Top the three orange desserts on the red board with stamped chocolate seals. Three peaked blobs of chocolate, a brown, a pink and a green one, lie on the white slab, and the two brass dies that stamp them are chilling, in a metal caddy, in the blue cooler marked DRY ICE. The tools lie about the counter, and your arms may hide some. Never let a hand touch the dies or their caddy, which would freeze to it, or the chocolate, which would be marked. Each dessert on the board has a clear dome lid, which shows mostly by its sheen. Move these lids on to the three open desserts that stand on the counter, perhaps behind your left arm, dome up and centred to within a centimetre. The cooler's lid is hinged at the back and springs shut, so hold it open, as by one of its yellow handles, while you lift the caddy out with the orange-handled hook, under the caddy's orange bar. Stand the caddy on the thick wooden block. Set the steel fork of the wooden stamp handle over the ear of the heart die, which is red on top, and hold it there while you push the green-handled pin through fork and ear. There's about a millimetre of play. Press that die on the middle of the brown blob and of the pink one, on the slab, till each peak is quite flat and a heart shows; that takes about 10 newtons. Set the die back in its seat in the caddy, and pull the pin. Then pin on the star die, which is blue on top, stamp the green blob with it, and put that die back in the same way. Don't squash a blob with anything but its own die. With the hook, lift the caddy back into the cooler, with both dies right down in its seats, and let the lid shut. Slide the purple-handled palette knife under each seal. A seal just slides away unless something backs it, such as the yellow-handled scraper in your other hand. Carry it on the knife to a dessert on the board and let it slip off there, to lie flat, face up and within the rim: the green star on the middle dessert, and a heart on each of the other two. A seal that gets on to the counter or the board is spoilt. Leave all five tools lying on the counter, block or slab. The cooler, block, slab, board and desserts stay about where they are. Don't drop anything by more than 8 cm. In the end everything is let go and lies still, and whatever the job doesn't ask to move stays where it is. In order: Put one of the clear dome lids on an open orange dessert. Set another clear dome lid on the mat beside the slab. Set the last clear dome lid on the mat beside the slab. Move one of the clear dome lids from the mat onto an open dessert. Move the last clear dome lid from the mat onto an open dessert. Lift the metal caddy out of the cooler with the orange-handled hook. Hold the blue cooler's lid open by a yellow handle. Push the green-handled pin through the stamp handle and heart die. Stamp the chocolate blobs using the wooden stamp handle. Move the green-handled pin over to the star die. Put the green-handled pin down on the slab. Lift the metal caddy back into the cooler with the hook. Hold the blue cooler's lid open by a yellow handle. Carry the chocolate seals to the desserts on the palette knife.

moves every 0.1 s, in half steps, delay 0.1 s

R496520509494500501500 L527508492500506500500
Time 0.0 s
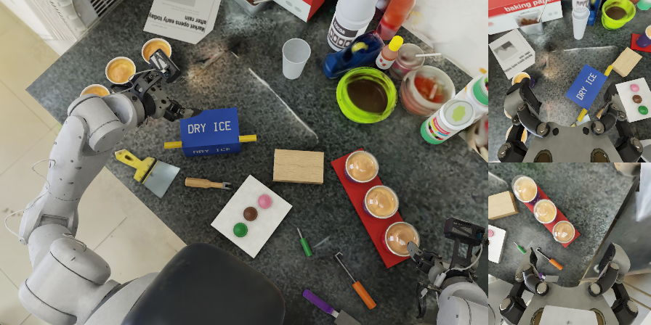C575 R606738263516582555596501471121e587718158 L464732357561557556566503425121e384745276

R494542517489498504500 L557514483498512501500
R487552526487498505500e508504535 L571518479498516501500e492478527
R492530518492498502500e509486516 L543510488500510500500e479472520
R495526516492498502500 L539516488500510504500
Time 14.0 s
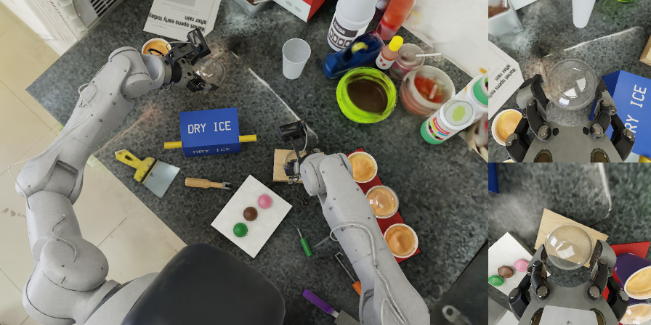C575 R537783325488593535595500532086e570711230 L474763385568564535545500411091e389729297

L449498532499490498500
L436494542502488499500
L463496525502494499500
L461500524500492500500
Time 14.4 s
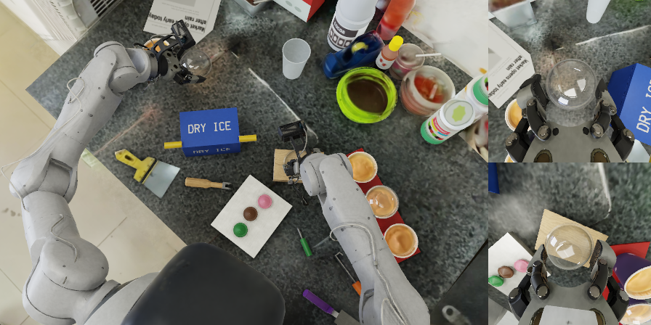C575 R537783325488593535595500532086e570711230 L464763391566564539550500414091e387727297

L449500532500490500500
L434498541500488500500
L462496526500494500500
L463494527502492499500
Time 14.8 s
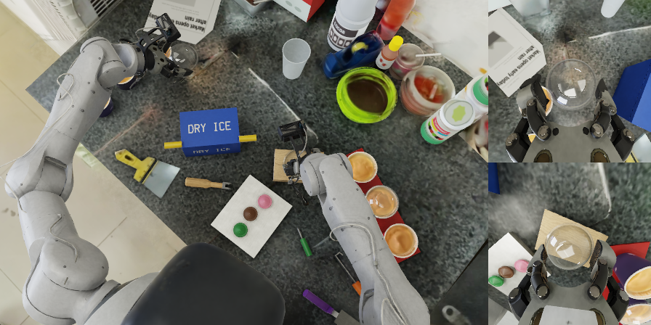C575 R537783325488593535595500532086e570711230 L454764397563565542556500417091e385725297

L450494534502490499500
L435496540500488500500
L463492527502494499500
L464500526502494499500
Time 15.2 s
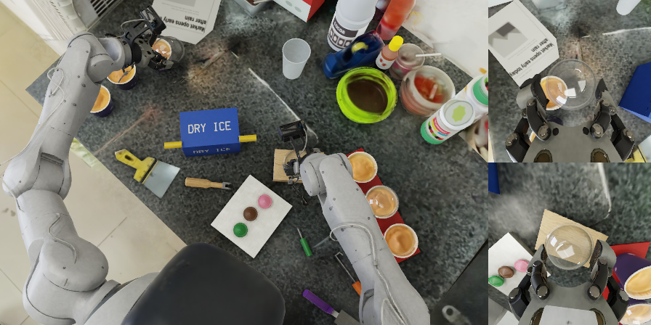C575 R537783325488593535595500532086e570711230 L445764403561565546560500420091e385724298

L456506531501492497500
L451510531499490498500
L467506523500492500500
L486516512
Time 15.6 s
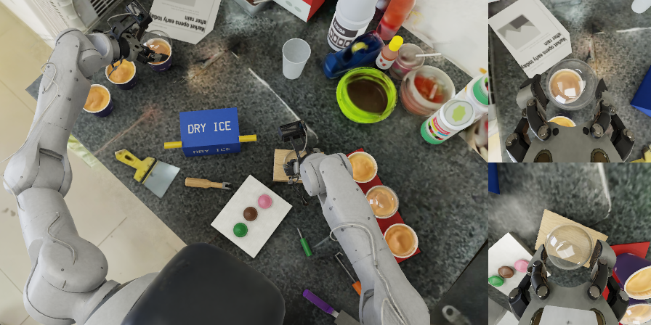C575 R537783325488593535595500532086e570711230 L435765408558565550565500424091e386722300

L498526505
L501528502
L501520502
L502516504
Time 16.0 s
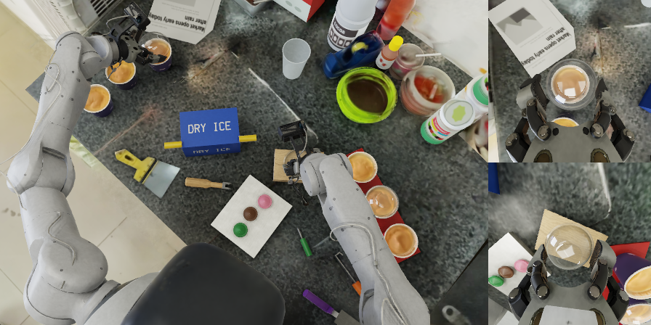C575 R537783325488593535595500532086e570711230 L434770410557565550566500425091e387723300

L504512503
L504510503
L503510501
L503510501
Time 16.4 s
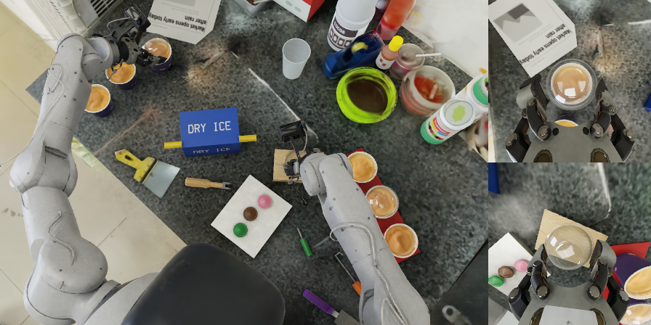C575 R537783325488593535595500532086e570711230 L433773410557565550566500425091e388723300

L503510501
L503508501
L505502502
L505498502
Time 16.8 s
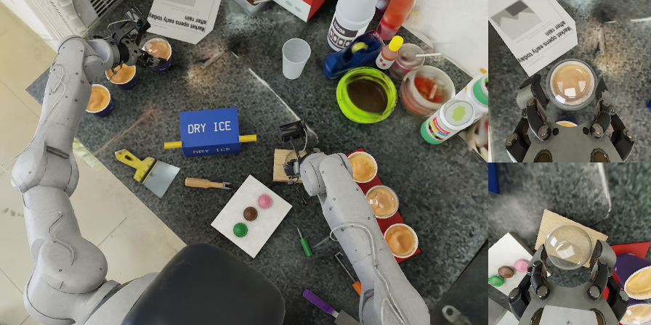C575 R537783325488593535595500532086e570711230 L433775410557565550566500425091e389724301

L505498502
L504498500
L504498500e495494498
L504498500
hold
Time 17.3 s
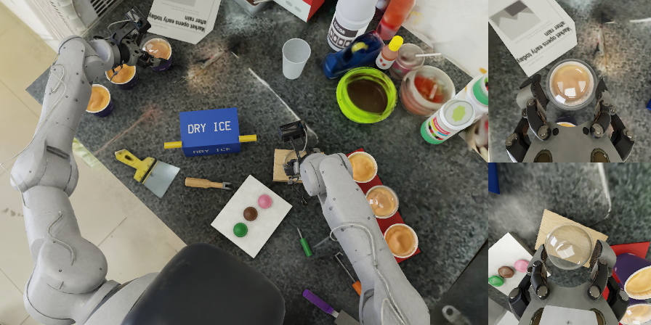C575 R537783325488593535595500532086e570711230 L433775410558565550566500425091e389723301

L504496503
L504496503
L504496503
L504496503
L504496503
L503498501
hold
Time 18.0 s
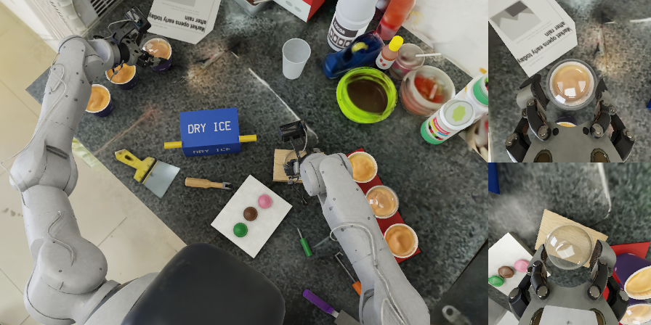C575 R537783325488593535595500532086e570711230 L433774410558565550566500425091e389723301

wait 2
R501506502 L503504501
R501512502 L503508501
R500514500 L504510500502500499500
R497510499 L505504502
R497510499 L502508499
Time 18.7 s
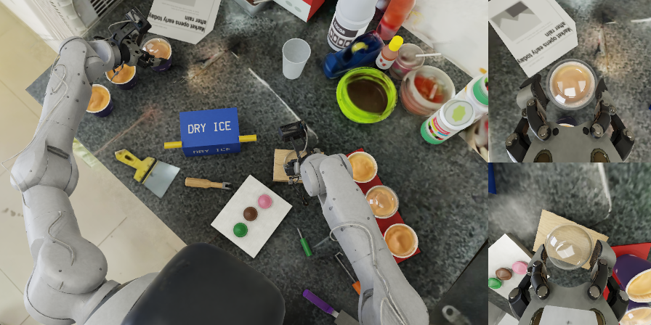C575 R537784325488593535595500532086e570712230 L433775410558564551566501425091e389723301

R498512501 L504510498
R499514498 L504514498
R499512498 L502512499
R499508498 L502508499
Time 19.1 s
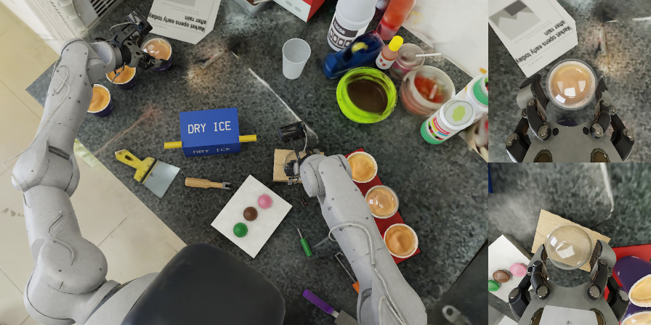C575 R537786325488593535595500532086e570713230 L433777410558564551566501425091e389724301

hold
R498502501498498501535 L503500501500500500530
R498502501498498501535 L503500501500500500530
R500500500500500500525 L503498501500500500521
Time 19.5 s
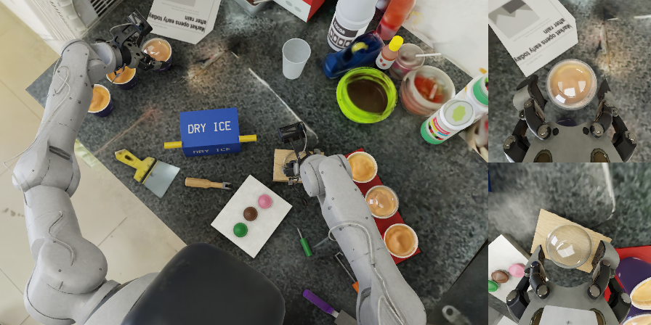C575 R537787326488593535594500533104e569713230 L433778410558564551566501425108e390724301

R499500498500500500507 L503498501500500500505
hold
hold
hold
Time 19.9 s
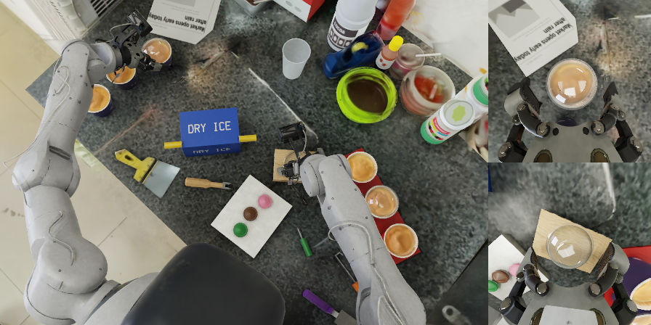C575 R537787325487593535594500533120e570712230 L433778410558564551566501425120e389724301

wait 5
R502458499 L502454499
R502416499 L502408499
R528402494503506501500 L523404483501502502500
R555416479503510501500 L546430459497504506500
R569448471502512499500 L560470447496508509500
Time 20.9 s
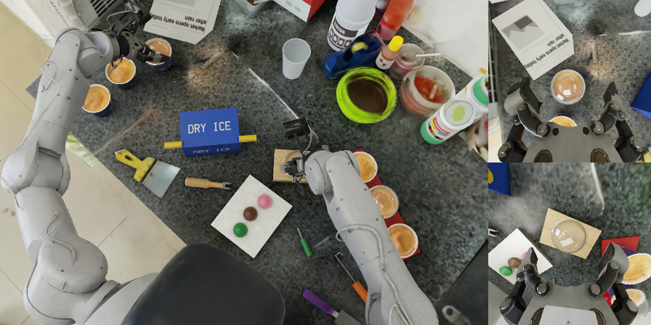C575 R540774323488593534595501531120e573707228 L437763408557565550566500425120e385721300

R565468473502512499500 L555490451498508508500
R562480471500512500500 L554504452496508509500
R540484482500508500500 L532504471497504506500
R540484482502506499500 L534502470497504504500
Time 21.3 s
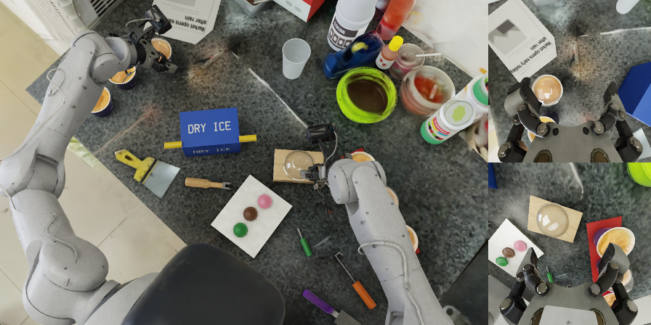C575 R552768317491593535597501523120e581704220 L449760399555570546562502422120e382722298

R548482476502508499500 L546506459497504506500
R563478470500512500500 L557504450495506507500
R540484482500508500500 L537504468496506505500
R540486482502508499500 L538502470497506504500
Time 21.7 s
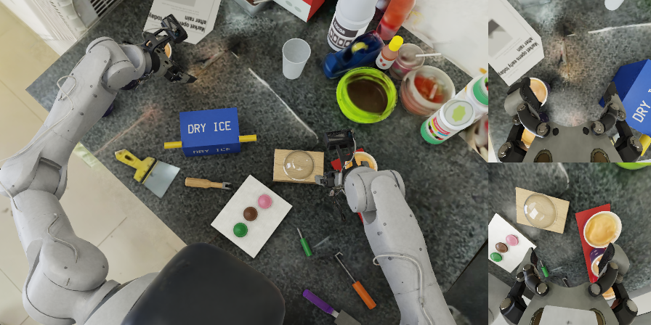C575 R561765312493593536599501517120e585703214 L457761391554573542560502420120e383723297

R548488476500508500500 L548500462497504506500
R563486470500512500500 L560500451497506506500
R542488481502508499500 L536500471498506505500
R540490481502508499500 L536500471498506505500
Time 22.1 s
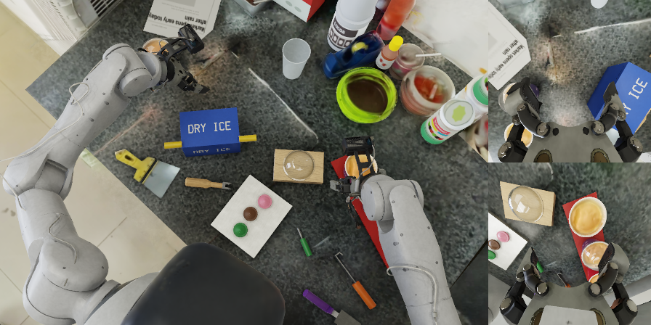C575 R570763308495593536599501511120e588702208 L466761383552576539558502418120e386724298

R550492475500508500500 L546500463497504506500
R564492472500512500500 L561500453497506506500
R542494481500508500500 L537500473497504504500
R542496481502508499500 L539498472497504504500
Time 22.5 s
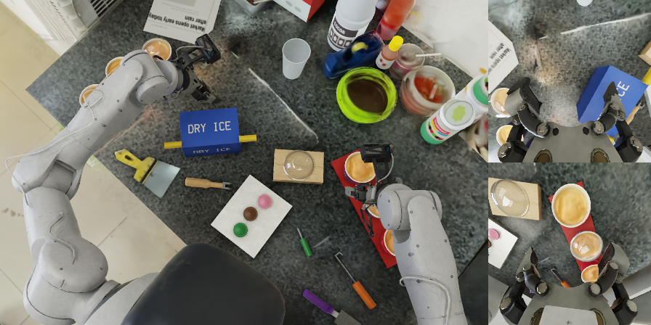C575 R580763303498593536600500505120e590702202 L475761376550579535555502417120e390726300

R553496476502510499500 L546500463497504506500
R563496470500512500500 L561500453497508506500
R540496482500508500500 L536498471497504504500
R517496493 L536498471497504504500
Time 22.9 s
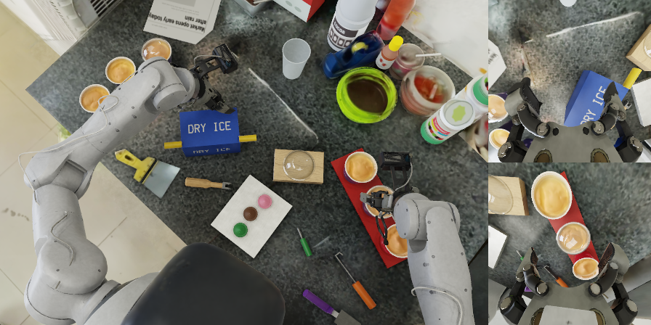C575 R589763298500593536600500499120e592701197 L484761369547582532553502415120e395727301

R503494501 L546502463497504506500
R501494502 L561502453497508506500e533490518
R501496502 L539500472498506505500e514482517
R501496502 L536502474498504505500
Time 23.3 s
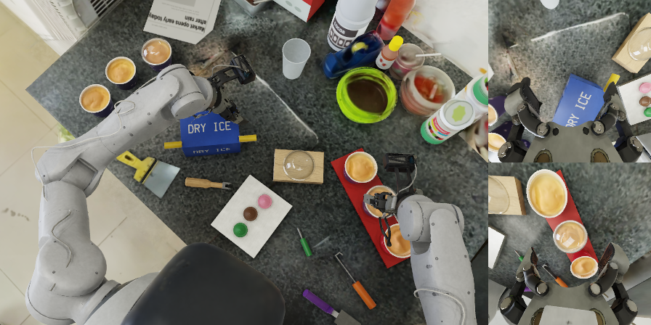C575 R590763297501593536600500498120e592701196 L494762361545585528550502413120e401727304

R501496502 L543508467497504506500
R501496502 L557512455497506506500
R501496502 L535506472e519484514
L535508472497504504500e519478517
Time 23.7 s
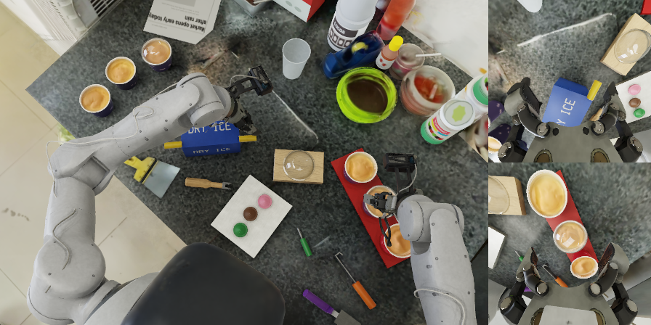C575 R590762297501593537600500498120e592701196 L503763354542587525548502412120e407727306

L540512469498504508500
L556514456496506509500
L537508473498504505500
Re502488499 L536508474497504504500e527482512
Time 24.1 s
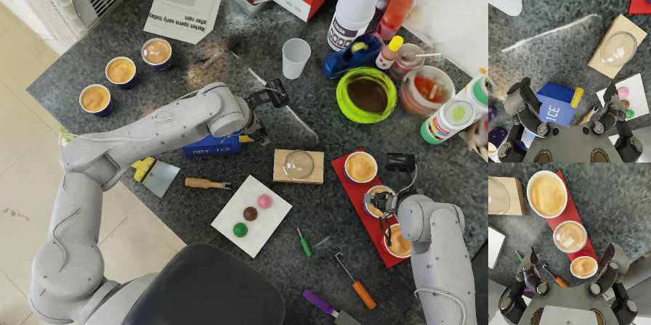C575 R590762297501593537600500498120e592701196 L511765347539590521545502411120e414725308

Re502488499 L543514467497504506500e535476515
L555516458498506508500
L536510474
L533510473497504504500
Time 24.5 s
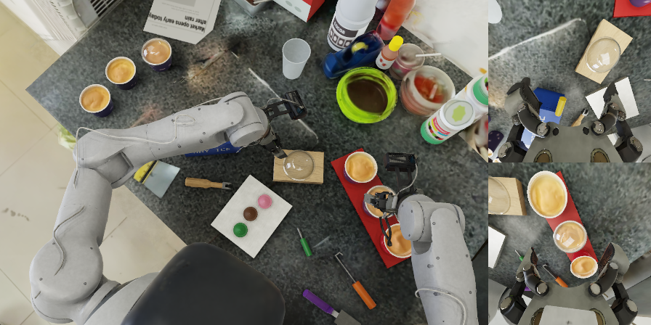C575 R590762297501593537600500498120e592700196 L520767339536591518542501409120e422722310

L543514467497504506500e545478507
L552514458497504506500e554472507
L533508477501504506500
L527508483498502505500
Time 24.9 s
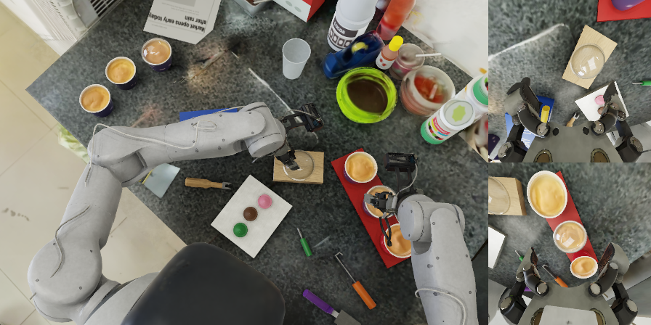C575 R590762297501593537600500498120e592700196 L528770332533593515540501408120e430719311

L526508481497502504500
L526506481497502504500e527478503
L520508487e522472506
L515504494501502502500
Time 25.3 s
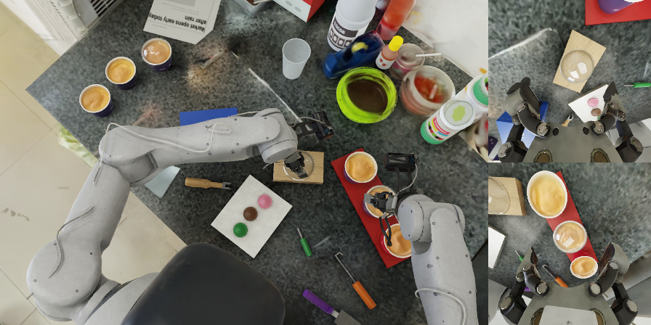C575 R590762297501593537600500498120e592700196 L534771328531594512538500408120e436717310

L512504493
L511504494
L511504494499500503500e511480503
L509504495e512476505
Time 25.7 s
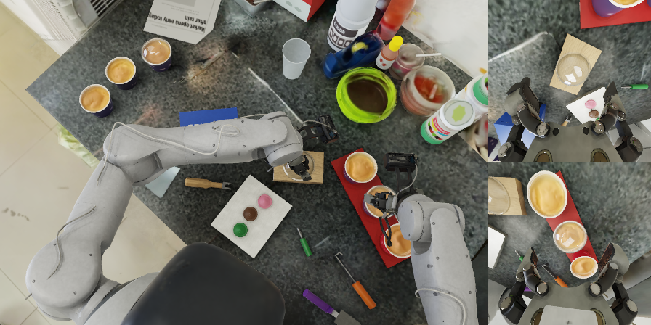C575 R590762297501593537600500498120e592700196 L536772326530595511537499407120e439715310

L507500501
L508502498
L505502497
hold
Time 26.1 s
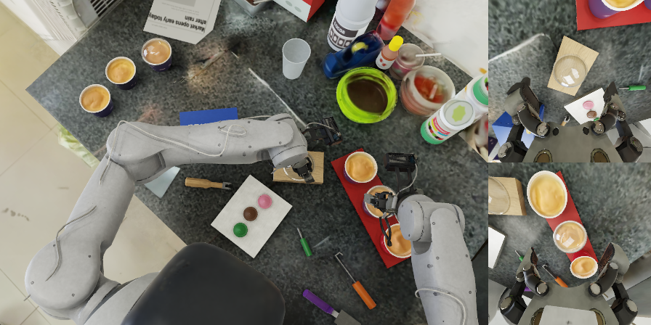C575 R590762297501593537600500498120e592700196 L538772325529595512537500407120e441712311

Le502486504
Le502486504
L498500508
L498502505
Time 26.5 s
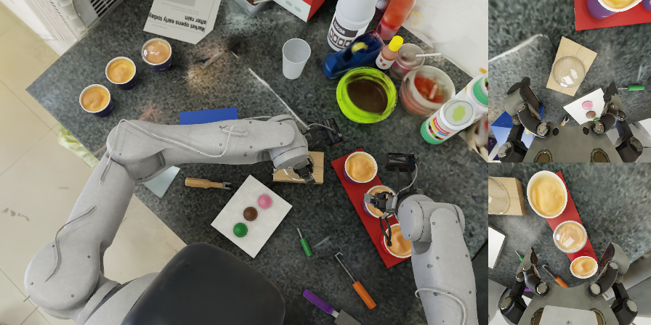C575 R590762297501593537600500498120e592700196 L538772324529595511537500407120e441711311

L497502504
L497502504
L498502505
L500502504
L499500503
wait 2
L499522503
L496542502
R500524500 L493552499
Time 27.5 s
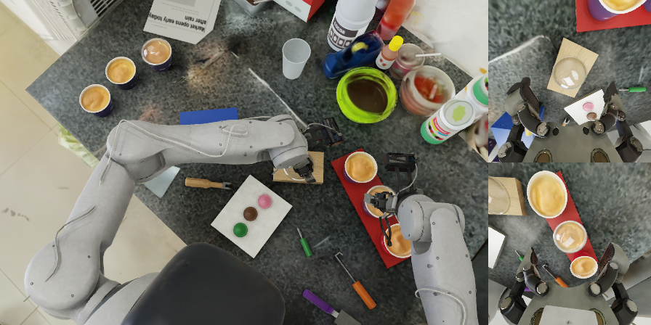C575 R590762297501593537600500498120e592700196 L539774325530595512537500407120e441711311

R500544500 L495544498
R497552495 L497534499
R496530497 L497522499
R497522499 L497518499
